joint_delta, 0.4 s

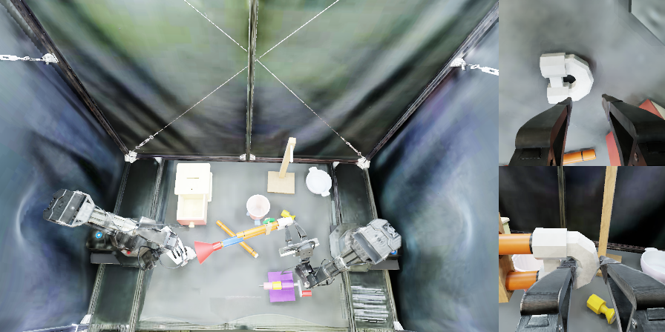R joints 34 11 45 -76 101 145, 52 -172 183, 96 28 3, 28 -96 6, 21. L joints -12 -23 55 2 55 129, -29 271 67, 3 -1 -100, 79 61 1, 32. Camera -228 11 1225, 45 -1 -89, 2 -100 3

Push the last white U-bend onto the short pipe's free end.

R500500500500500500479 L506508505501486504499
